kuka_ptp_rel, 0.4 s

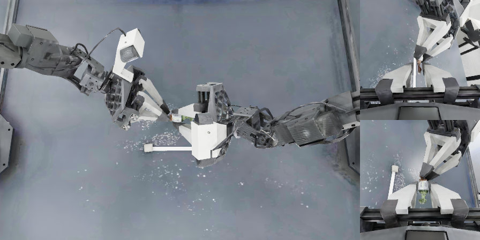R joints 2 11 40 52 -27 -75, 46 -8 103, 29 79 -53, 85 4 52, 20. L joints 25 10 42 75 -39 -80, 56 37 103, -31 -81 -50, -84 -1 54, 18. Camera -169 -9 788, 29 1 -96, 0 -100 -1

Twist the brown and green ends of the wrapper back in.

R: GRIP(14.3)
L: PTP_REL {A1 0.02, A2 -0.06, A3 -0.16, A4 0.23, A5 0.05, A6 -0.31}
L: GRIP(17.5)
